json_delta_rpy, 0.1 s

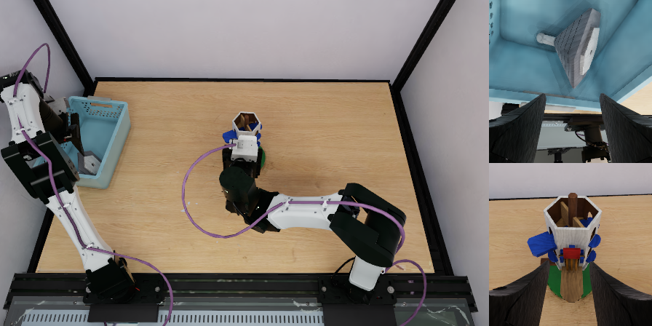R 332 -4 198, 100 -7 -5, -7 -100 -2, 44. L 358 495 125, -1 -11 -99, 28 -95 11, 60. Camera -152 0 963, 50 -1 -87, 0 -100 1

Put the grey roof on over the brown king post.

{"right": {"grip": 0.50}, "left": {"position": {"x": -1.3, "y": -1.0, "z": -8.0}, "rotation": {"roll": -0.1, "pitch": 0.2, "yaw": 0.4}}}
